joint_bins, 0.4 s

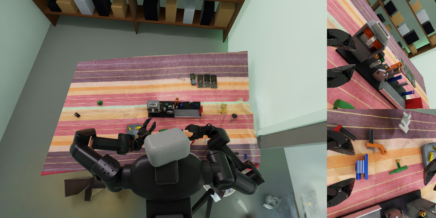R joints 26 -44 10 -134 16 34 63, 237 -161 62, 7 54 -84, 99 -15 -1, 54. L joints -64 55 -130 -121 39 0 58, 347 88 92, 79 -44 -43, -61 -67 -43, 32. Camera 66 0 1286, 30 0 -96, -5 -100 -2

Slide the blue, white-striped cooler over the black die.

122 134 140 138 132 124 122 153 128 128 128 128 128 128 128 91
